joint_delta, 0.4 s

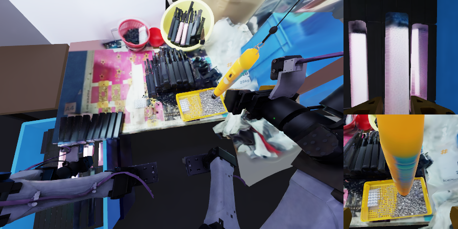R joints -41 39 65 -66 -32 -25, 188 -217 303, 84 -2 -54, -2 -100 1, 93. L joints 80 125 47 -14 22 76, 106 425 -127, 36 -10 -93, 5 -99 13, 23. Camera 51 36 565, 34 -12 -93, -16 -98 8

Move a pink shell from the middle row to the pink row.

L474498509502495492489
